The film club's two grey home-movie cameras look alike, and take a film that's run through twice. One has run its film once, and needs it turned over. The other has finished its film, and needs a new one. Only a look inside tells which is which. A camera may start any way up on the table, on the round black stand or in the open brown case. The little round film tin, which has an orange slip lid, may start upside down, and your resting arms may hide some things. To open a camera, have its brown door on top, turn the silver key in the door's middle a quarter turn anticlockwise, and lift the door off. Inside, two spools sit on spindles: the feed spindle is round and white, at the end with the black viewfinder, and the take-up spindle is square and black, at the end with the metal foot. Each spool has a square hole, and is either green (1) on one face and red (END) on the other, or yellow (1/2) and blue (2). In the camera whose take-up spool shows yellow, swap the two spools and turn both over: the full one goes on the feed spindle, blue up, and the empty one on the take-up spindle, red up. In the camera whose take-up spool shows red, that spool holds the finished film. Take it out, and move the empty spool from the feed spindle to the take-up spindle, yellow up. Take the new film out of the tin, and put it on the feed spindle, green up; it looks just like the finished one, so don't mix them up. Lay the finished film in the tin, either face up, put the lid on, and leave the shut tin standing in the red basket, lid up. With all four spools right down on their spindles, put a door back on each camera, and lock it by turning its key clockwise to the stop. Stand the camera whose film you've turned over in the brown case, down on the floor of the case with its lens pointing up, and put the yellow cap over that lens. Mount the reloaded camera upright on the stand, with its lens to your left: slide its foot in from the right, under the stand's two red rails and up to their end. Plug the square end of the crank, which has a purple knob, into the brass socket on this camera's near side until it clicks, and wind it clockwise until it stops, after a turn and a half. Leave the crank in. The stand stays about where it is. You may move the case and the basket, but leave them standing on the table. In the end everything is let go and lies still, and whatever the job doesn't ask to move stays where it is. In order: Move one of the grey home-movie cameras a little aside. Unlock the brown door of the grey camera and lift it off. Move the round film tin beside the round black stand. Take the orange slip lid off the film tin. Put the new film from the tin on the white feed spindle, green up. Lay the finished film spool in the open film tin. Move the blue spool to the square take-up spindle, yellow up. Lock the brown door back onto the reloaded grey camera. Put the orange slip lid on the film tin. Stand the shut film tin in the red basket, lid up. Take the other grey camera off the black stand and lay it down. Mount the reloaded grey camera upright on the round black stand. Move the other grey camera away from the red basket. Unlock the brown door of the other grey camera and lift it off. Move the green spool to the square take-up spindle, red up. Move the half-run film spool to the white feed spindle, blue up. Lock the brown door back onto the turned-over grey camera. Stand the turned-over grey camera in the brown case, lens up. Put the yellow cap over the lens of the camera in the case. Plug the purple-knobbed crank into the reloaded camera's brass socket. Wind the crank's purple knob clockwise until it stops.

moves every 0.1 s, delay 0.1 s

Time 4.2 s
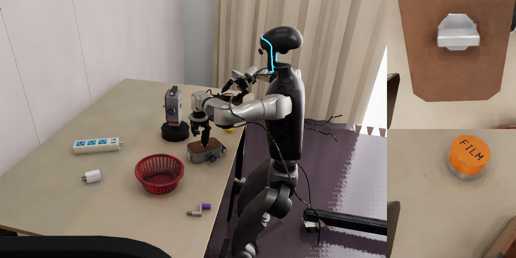C532 R539671592426555462445484582082e611650582 L505677506501600499541498409082e524624465

hold
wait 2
L499506500
L499511500500499500500
L499516499
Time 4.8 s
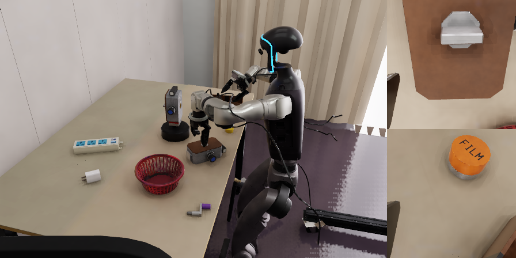C532 R539671592426555462445484582082e611650582 L505678507500600499541499409082e524624466

L500517498500498499500
L500516498
L500514498
L501515498
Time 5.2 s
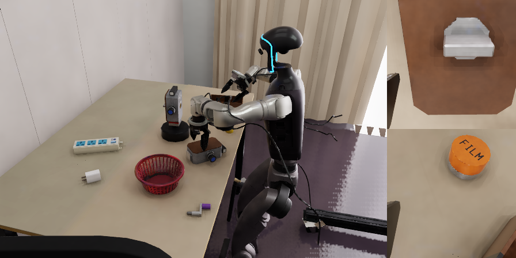C532 R539671592426555462445484582082e611650582 L505682507501600500543500410082e523627466

L501515498
L501514498
L501512498
L501512498
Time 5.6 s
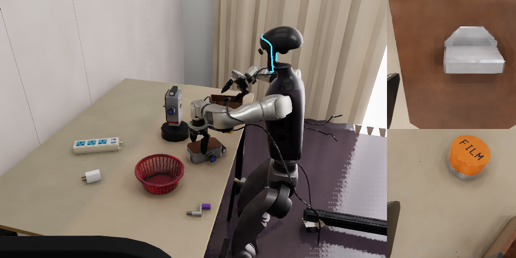C532 R539671592426555462445484582082e611650582 L504686507500600500543500410082e523628467

L502512498
L502511498
L502509498
L501506498
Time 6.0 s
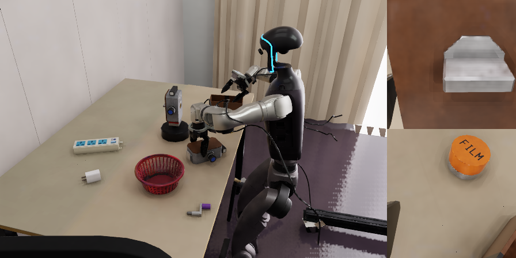C532 R539671592426555462445484582082e611650582 L505689507500600500543500410082e523630467

L501504498
L502503498
L502503498
L502503498
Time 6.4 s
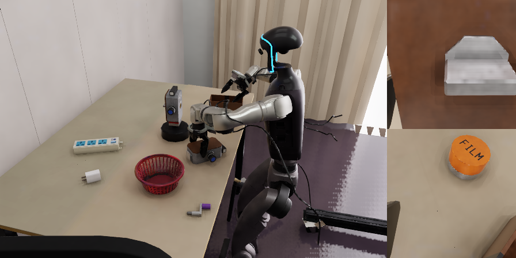C532 R539671592426555462445484582082e611650582 L504689506500600500543500410082e523630467

L502502498
L501501499
hold
hold
L500500499500500500460
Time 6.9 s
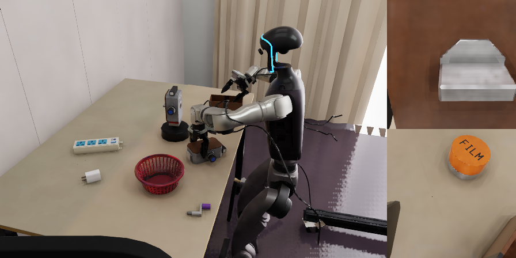C532 R539671592426555462445484582082e611650582 L505690506501600499543499410082e523630467

L500500499500500500460
L500500500500500500460
L500500500500500500460
L500500500500500500460
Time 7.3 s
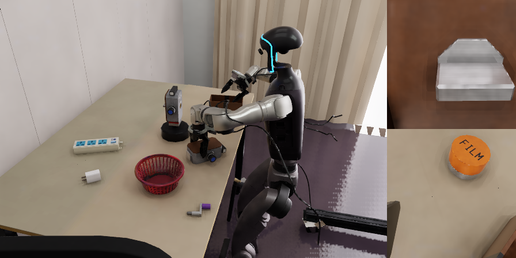C532 R539671592426555462445484582082e611650582 L505690506501600499543499410074e523630467

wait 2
L500491500
L500482500
L506478510
L513478523
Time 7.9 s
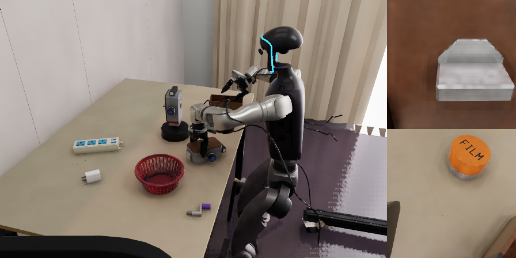C532 R539671592426555462445484582082e611650582 L505687505501600498544497410074e523629468

L520486533
L523493535
L523497536
L515496524
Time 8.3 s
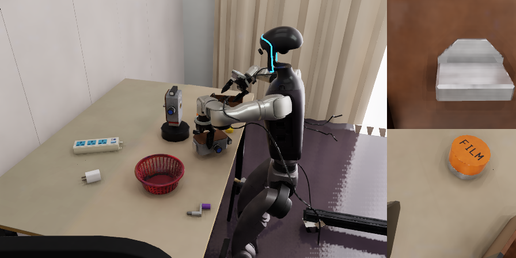C532 R539671592426555462445484582082e611650582 L513685517501600499542498409074e521629473

L512496521
L511497519
L513497522
L510497518
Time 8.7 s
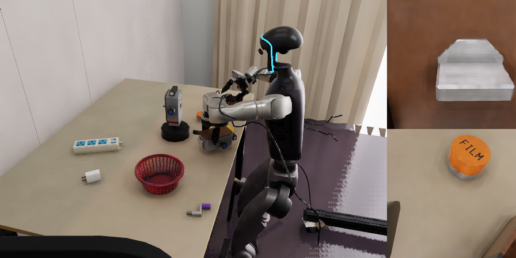C532 R539671592426555462445484582082e611650582 L518686523501600499543498410074e520630480

L508497515
L507497513
L505496511e500493510
L503496509e500491508
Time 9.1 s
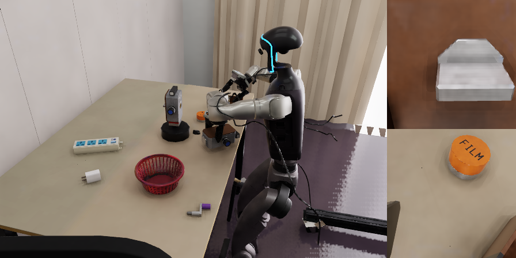C532 R539671592426555462445484582082e611650582 L521686527501600499543498410074e520631484

L501499505
L501504503
L500505503
L501504503
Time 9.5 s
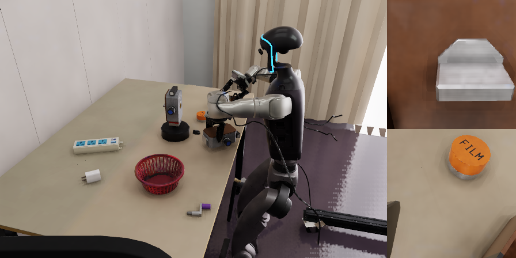C532 R539671592426555462445484582082e611650582 L521687528501600498543498410074e520630486

L500501503
L499498503
L499498503
L500497503
